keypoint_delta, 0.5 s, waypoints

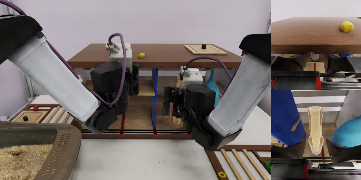R 156 306 591, 1 0 100, 100 0 -1, 80. L -45 217 584, 0 -14 99, 100 1 0, 55. Camera 425, 0 40 92, 100 0 0

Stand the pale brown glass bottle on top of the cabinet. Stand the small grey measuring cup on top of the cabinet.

R500498498551500501450501501 L500499498460499501539499501
